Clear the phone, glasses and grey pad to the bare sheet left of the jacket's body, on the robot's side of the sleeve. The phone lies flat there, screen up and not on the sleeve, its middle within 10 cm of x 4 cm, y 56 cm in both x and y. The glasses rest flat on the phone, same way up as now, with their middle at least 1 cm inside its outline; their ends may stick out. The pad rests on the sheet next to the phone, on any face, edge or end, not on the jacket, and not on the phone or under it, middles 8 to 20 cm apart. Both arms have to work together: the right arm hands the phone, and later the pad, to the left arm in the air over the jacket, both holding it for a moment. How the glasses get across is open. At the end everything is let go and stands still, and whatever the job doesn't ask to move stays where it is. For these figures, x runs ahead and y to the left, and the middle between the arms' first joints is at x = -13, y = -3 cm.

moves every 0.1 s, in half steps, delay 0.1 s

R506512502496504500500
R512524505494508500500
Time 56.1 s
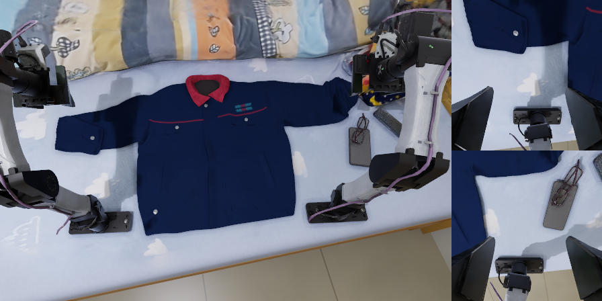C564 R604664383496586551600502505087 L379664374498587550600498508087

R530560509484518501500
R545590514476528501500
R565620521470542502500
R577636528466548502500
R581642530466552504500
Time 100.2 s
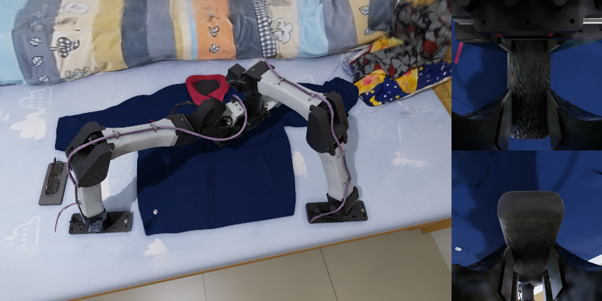C564 R516716382503600502557500418036 L506713376563565543558498418037

L498498500
L498496498
L498496498
hold
L498498500
L498496500
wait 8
R498498500500500502540
R500498500500500502540
R500500500500500500540
R504500500500500498507 L502496502
R504500500 L502494502
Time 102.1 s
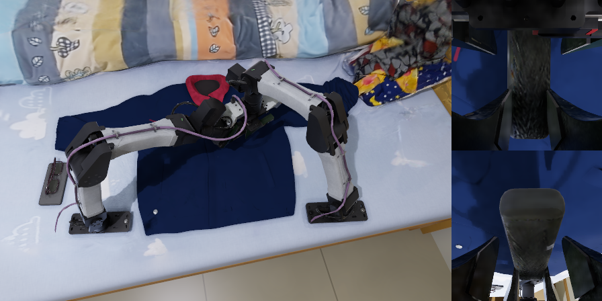C564 R515716382502600502557501418079 L505714376562566543558498419037

R506500500 L502494502
R506500500 L504494502
R504500500 L504494502
R504500500 L504494502
L502494502
R506490502502500500500 L504494502
R508480502504500502500 L502496502
R524456507508496506500 L502498502
R536430508513494511500
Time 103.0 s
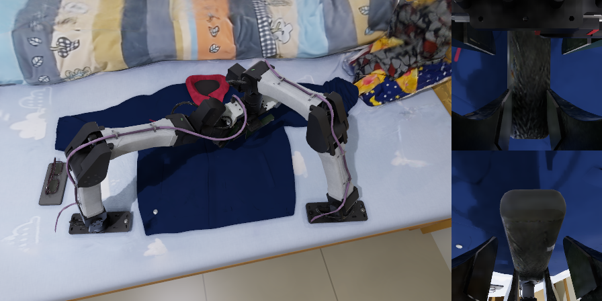C564 R515716382502600502557501418080 L505714376562566543558498418036

R572408508523484513500 L490498501500498500490
R604398505531474516500 L476498501500496500490
R620412502535464516500 L436498501500490500490
R620432506537458514500 L404500505500484498490
R590460509531460512500 L369500511500476498490
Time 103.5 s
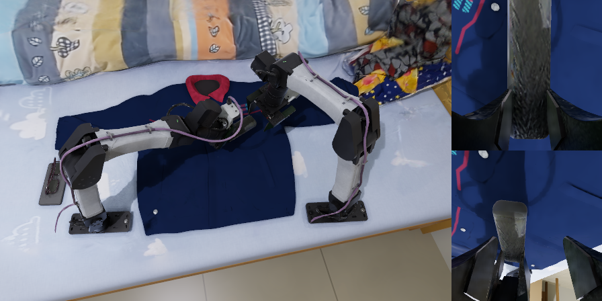C564 R529703382494599511562513423080 L502713374562566543558498419036

R560476509526464509500 L355494519502472496490
R524488509520474507500 L349494516502470496490
R504492506514482507500 L349496514502468496490
R496490504512488507500 L349500512502470498490
R496488504510492506500 L347506510500470498490
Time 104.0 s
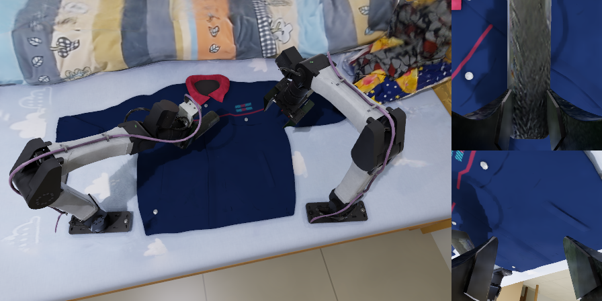C564 R543698383490597521573522435080 L468712376553565554573498431036

R496488502508494506500 L345508508498472500490
R496488502508496506500 L346512502498474502490
R496490502508496506500 L348516488494476502490
R498492502506498504500 L347524472490478503490
R498496502 L348528460486476503490
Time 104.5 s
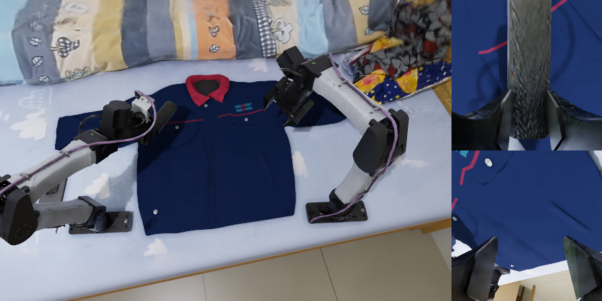C564 R543697383487596523574525438080 L437709380540561569586500450037

L352530451486476503490
L357532445484476501490
L359536443482478501490
L361536443482480499490
L369538441482482497490
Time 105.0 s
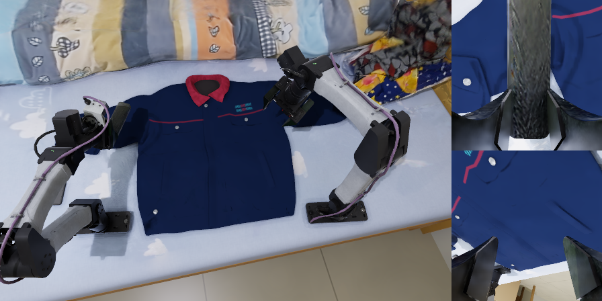C564 R542697383486596525574527439080 L398708374517559579597502478037

L377538436482488493490
L385536432484494491490
L391536430489502489490
L395528437493508488490
L395518443499512490490
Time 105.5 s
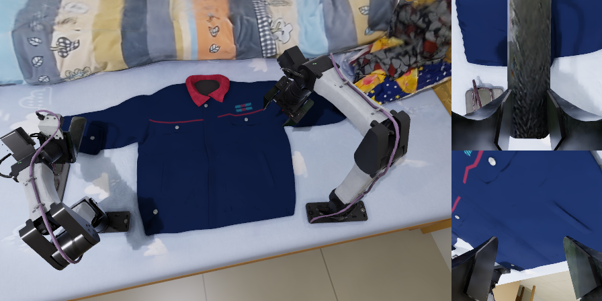C564 R542697383486596525574527439080 L364713361498564576600503501037

L392510449503512490490
L392508449504510492490
L390508450506508492490
L392514451506506490490
L396520451507504486490
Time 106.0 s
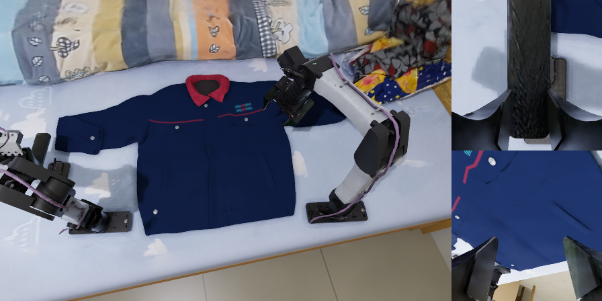C564 R542697383486596525574527439080 L334716348492567574600504507037

L416532452509504484490
L436544453509504482490
L470560458509506482490
L492566464509506480490
L509562478509508480490
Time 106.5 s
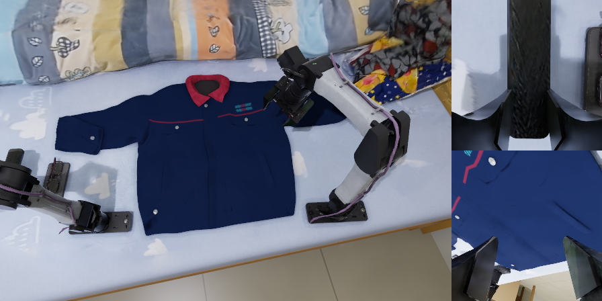C564 R542697383486596525574527439080 L313723336489567573599506509037

L513556489511506483490
L516544501511504485490
L516538507513502485490
L519532511513502485490
L526534509511502481490
